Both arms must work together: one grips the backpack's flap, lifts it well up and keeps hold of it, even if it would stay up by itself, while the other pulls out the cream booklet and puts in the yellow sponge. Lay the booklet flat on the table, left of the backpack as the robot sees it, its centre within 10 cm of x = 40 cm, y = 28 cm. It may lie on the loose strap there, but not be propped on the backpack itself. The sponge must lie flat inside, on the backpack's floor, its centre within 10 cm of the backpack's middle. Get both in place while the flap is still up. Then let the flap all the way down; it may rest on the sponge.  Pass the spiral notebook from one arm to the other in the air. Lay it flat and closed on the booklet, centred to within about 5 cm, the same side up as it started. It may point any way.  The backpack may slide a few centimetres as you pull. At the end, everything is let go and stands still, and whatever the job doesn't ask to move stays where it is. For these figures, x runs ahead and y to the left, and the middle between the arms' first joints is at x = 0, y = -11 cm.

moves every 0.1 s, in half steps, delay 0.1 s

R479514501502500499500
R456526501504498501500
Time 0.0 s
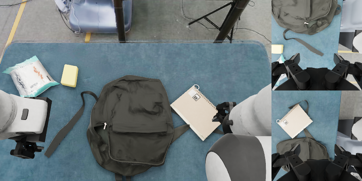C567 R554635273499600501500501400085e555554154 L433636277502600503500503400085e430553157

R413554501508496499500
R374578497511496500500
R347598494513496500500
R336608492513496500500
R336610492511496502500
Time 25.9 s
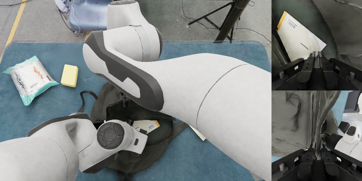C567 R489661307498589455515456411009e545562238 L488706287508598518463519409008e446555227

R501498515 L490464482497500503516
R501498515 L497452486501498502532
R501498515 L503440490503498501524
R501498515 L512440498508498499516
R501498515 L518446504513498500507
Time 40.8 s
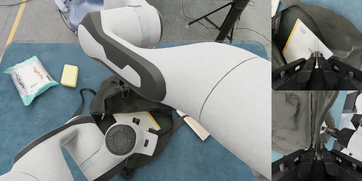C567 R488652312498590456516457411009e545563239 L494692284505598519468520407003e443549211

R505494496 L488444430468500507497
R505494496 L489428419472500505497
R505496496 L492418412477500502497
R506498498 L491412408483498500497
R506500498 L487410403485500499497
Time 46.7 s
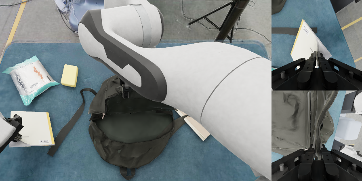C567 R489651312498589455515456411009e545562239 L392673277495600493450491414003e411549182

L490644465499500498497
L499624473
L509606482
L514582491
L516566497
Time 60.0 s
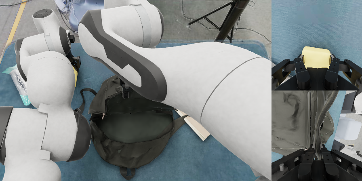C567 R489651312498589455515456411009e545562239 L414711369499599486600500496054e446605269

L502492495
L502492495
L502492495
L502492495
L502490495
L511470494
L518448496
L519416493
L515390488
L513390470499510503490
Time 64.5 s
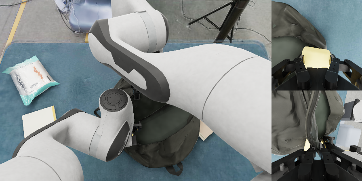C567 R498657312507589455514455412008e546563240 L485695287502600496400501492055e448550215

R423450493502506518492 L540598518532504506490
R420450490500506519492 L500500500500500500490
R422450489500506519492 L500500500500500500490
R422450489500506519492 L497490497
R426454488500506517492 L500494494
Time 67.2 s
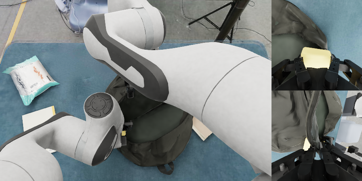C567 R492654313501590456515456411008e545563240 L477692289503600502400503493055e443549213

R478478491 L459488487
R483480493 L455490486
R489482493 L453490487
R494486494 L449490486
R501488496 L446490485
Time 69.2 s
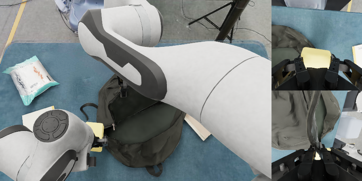C567 R486651312496590456516457411008e545563240 L458679273504600501400504494055e413547188

R517498494 L494496489
R517498494 L495498491
R517498494 L495500491
R517498494 L493500492
R513496495 L493500492
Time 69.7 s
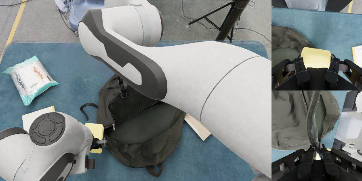C567 R487652312496589455515456411008e545563240 L458678272505600502400505494055e412548186

R509496497 L494498494
R508496497 L494498494
R506498498 L494498494
R506498498 L494498494
R506500498 L494498494
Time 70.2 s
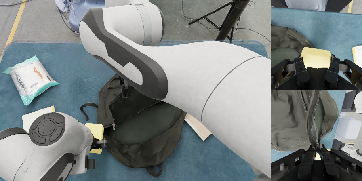C567 R488651312497589455515456412008e545563240 L458678272504600502400505494055e412548185

R506500498 L495498493
R506500498 L498498494
R506500498 L501498496
R506500498 L501498497
R506500498
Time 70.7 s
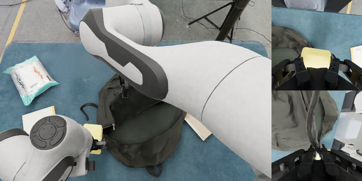C567 R488651312497589455515456412008e545563240 L457678271503600503400503493055e411548184

R504500499
R504500499
R504502499
R504502499
R504504499
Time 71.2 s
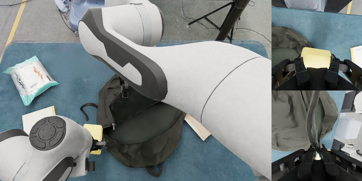C567 R488651312497589455515456412008e545563239 L457678271503600503400503493055e411548184

R504504499
R504504499
R504504499
R504504499
R504504499
R504504501
R504502501
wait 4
R498500501501504502493
R494502502501510502493
R492502503501514504493
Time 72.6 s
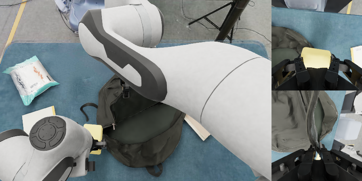C567 R489651312498589455515456411008e545562239 L457678271503600503400503493054e411548184

R489502504499518504493
R484502503500522506493
R482502504499524509493
R480502503500524511493
R478500503498524511493
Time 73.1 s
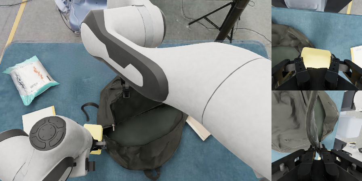C567 R489652312497590456508456410008e545562239 L457678271503600503400503493054e411548184

R475500502498524511493
R475500502498524513493
R475500502498524513493
R475500502498524513493
R478500503498526513493
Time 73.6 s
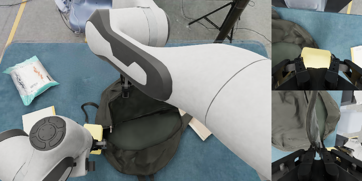C567 R488652312491589456501456410008e546561238 L457678271503600503400503493054e411548184

R476498504498526513493
R479500505497524516493
R479500505498522520493
R484500508499522522493
R488500508499522522493
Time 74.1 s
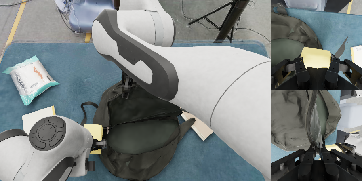C567 R488653312485589456494455411008e547560237 L458678271503600503400504493054e411548184

R490496508500522523493
R493494509500520523493
R489490510501516521493
R487490511502512518493
R483490512502508516493
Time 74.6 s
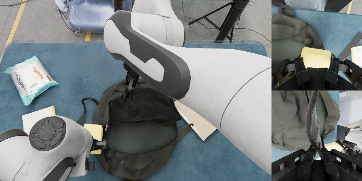C567 R490654312477587457488454412008e549559235 L458678271503600503400504493054e411548184

R483494512503506516493
R483494512503506516493
R483496512502506516493
R482494510501506515493
R483494512501506515493
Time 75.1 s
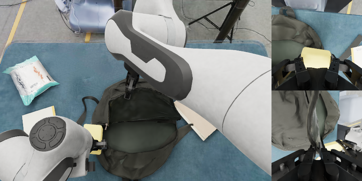C567 R490654312476587458488454412008e549559234 L458678271503600503400504493054e411548184

R483494512501506515493
R483494512501506515493
R483494512501506515493
R483494512501506515493
R484496510503504514493
R489498506501502510493
R491498503500500506493
R491498499
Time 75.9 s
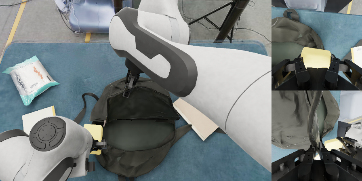C567 R489653313471586459488454412008e550559234 L458678271503600503400504493054e411548184

R491498499
R492498501
R492498501
R492498501
R492498501
R492498501
R492498501
R494498500
R494500500
R496500501
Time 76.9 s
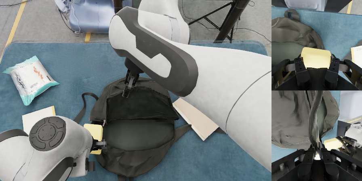C567 R488653313470586459488454412008e550559234 L458678271503600503400504493054e411548184

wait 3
L518504492498504501490
L540508482495508504490
L563512474493512505490
L584518467491514505490
L596526471491510505490
L600534476491506505490
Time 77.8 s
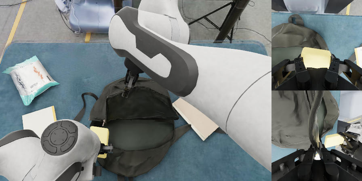C567 R488653313470586459489454412008e550559234 L464678267502600502400502499054e412548186

L602542488491502505490
L604550495493500505490
L604558506492498503490
L599566512495498504490
L576574524493498505490
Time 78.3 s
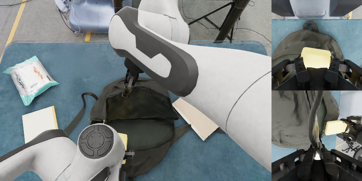C567 R488653313470586459489454412008e550559234 L481682264502600498400502502054e422546195

L556580533493498505490
L535578547492498503490
L520572559494500502490
L512562566
L507554569
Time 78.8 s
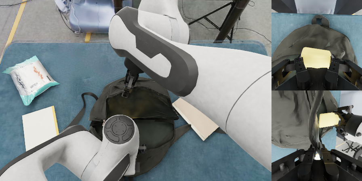C567 R488653313469586459489454412008e550559235 L489691268500600494400500500054e439547206

L507552568503502501490
L503552564506502500490
L501556552513502500490
L500562542519502500490
L500564530521502499490
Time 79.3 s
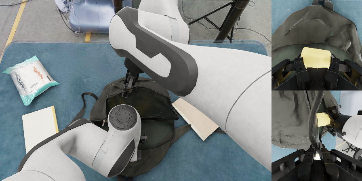C567 R488653313469586459489454412008e550559235 L490697278500600497400500500054e449550213

L499566522523502500490
L500566513523502500490
L501564508523502500490
L501550502518500502490
L501536497511498502490
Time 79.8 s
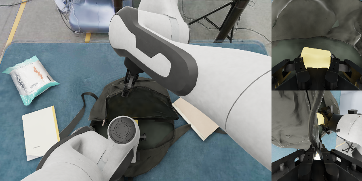C567 R488653314469586459489454412008e550559235 L490705283501599511400501501054e456554218

L501524497507498502490
L498516501
L495512504504498501528
L494514502503498501528
L494514502503498501528
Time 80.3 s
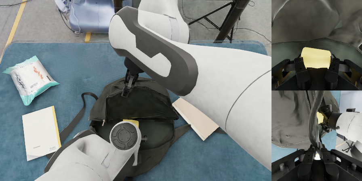C567 R488653314469586459489454412008e550559235 L491708282501599513400501502057e459555219

L494514502503498501522
L494514502503498501511
L494514502
L494514502
L494512502
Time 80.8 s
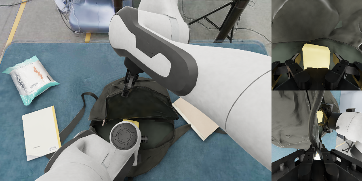C567 R488653314469586459489454412008e550559235 L490708283501599513400501502082e459555219

L496510501
L498504501
hold
hold
L503496501
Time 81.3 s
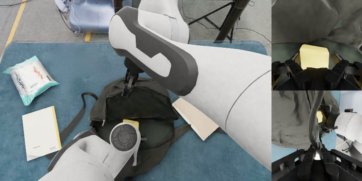C567 R488653314469586459489454412008e550559235 L489710283500599514400500501082e461556220

L503496501
L502496499
L504498499
L504498499
L504498499
L504498499
L504498499
L504498499
L504498499
L504498499
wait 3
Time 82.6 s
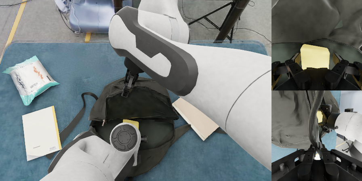C567 R488653314469586459489454412008e550559235 L490710283500599514400500501082e461556219

hold
L499472498
L500446494
L497406486
L495372472
L481368464490484491500
L464378458483466481500
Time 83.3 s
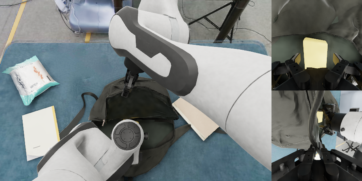C567 R488653314469586459489454412008e550559235 L490699285498599516400498499082e454552214

L441402457474442469491
L423422461468424464491
L414434466465410461485
L411440470463406460493
L414440471462404458488
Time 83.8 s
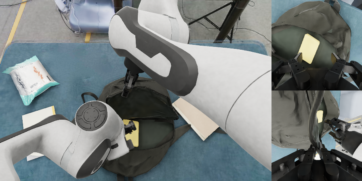C567 R488653313469586459489454412008e550559235 L480683282511599503411511457071e426547206

L418440471464402458494
R500512475506500500493 L425442473463402456489
R498526452511500500493 L430444476465402455494
R496542417522502501493 L437450478465402455489
R499554388530502500493 L442454480466402457494
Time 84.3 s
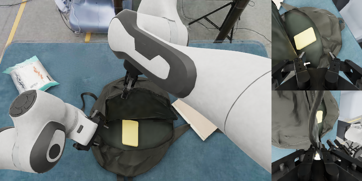C567 R487655311469586459489454412008e549558232 L465675281536593496460512409056e407549196

R505552375538504499493 L451460481452414453494
R515544374544504497493 L457464481442424448500
R523540384547504496493 L464470487432434443500
R526540393549504495493 L465472497427440443500
R527546402549504495493 L471476508425444444500
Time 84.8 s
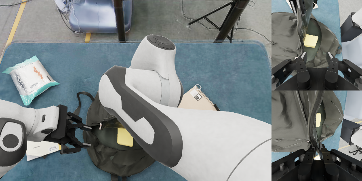C567 R483665293466591476489470405008e547549214 L455670279566575494513481403050e397553189

R528554405549504494493 L471486514425448448500
R530560411549504494492 L472498516424452452500
R531566419549504494492 L471504514423454455500
R532568434546504492492 L473506514422454453500
R534568446542504492492 L475500513423452449500
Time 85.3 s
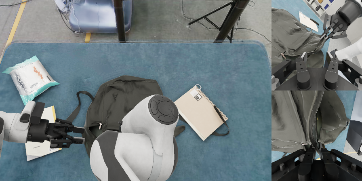C567 R482675277465594500487495401008e544546195 L451669281591540496528431433050e391556200

R536558464533504493492 L479494512423448442500
R536550477530504494492 L484488514425446437500
R535544486521502495492 L488486515436450438500
R532542489518502492492 L495486510443456441500
R532536493514502491492 L502486506460468453500
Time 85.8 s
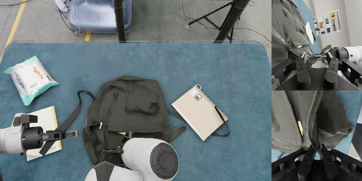C567 R483684269465592516486512402008e542546194 L444671283597515516518403483050e382563204

R530532496514504491492 L505486502472478463500
R528522501511504494492 L505484502485488476500
R527518503508504493492 L505486502493492486500
R527514505506504492492 L504486501497496491500
R528510507506504492492 L504486499500498494500
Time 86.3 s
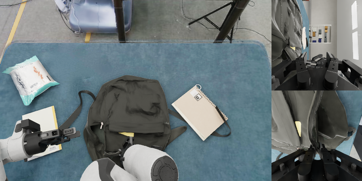C567 R483687268465591521486517402008e540547198 L444671284596503527503400500050e374568202

R528508507506504492492 L503488497500498494500
R528508507506504492492 L503488497502498493500
R528508507506504492492 L503488497502498493500
R528508507506504492492 L503488497502498493500
R528508507504504492492 L503488497502498493500
R528508507504504492492 L503488497502498493500
R528508507504504492492 L504488499502498493500
R528508507504504492492 L504488499
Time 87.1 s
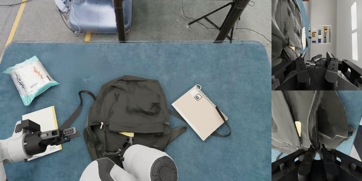C567 R483687268465591521486517402008e540547199 L444670284596502527502400501050e374568201

R528508507504504492492 L503490501
R528508507504504492492 L503492501
R525508504504504492492 L503494501
R524508502504502494492 L502494499
R522508501 L502496499
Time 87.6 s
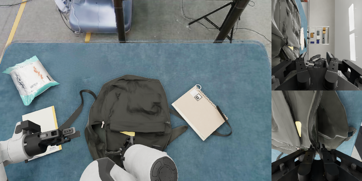C567 R484687268466592522486518403008e540547199 L444670284596500528500400501050e373570200

R517506500 L502496499
R515506499
R515506499
R515506499
R513506500
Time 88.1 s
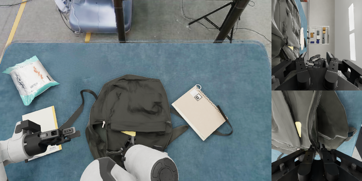C567 R485688268467592523485519403008e540547200 L445669284596500528500400500050e373570200

R513506500
R513506500
R513506500
R513506500
R513506500
R513506500
R513504500
